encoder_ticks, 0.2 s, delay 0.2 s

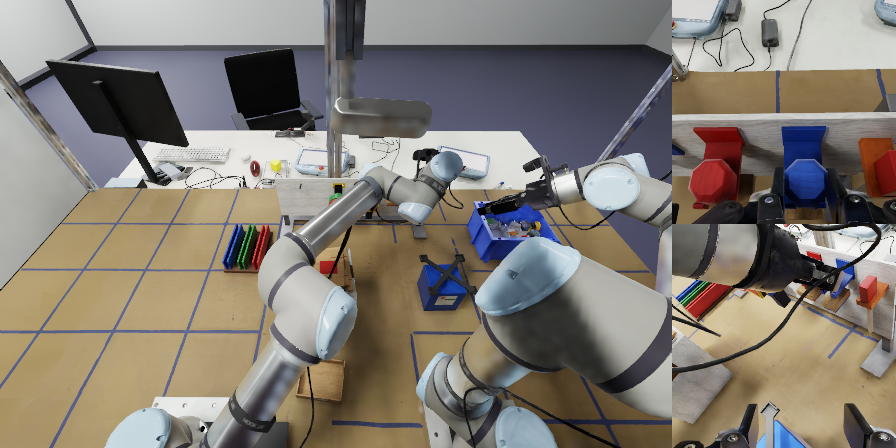R joints 46 -91 98 -80 -45 272, 528 -431 349, 33 67 -67, 67 -67 -33, 63. L joints -131 -150 -29 -60 114 -34, 720 -284 259, 64 0 -77, 0 -100 1, 30. Camera -70 -12 926, 68 1 -73, 0 -100 0
2572,1013,3166,1140,1538,5143,63,557,346,1717,1370,3348,1661,30

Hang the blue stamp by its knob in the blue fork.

2572,1013,3166,1140,1538,5143,63,559,336,1722,1374,3346,1663,46
